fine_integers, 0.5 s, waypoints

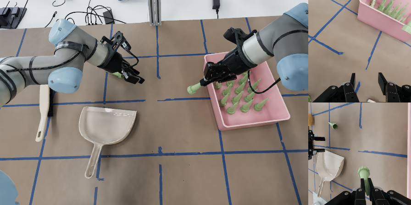R 517 -165 205, -1 57 -82, 4 -82 -57, 10. L 581 66 153, 1 -59 -80, -87 -41 29, 48. Camera 177 -14 797, 42 3 -91, -2 -100 -5
51726,-16525,20545,-25289,-512,13,1019,58124,6609,15301,22215,-12784,4351,4812

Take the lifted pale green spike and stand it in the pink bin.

46640,-34423,19795,-29942,-1332,9,0,63639,12039,12054,28048,-505,257,4801
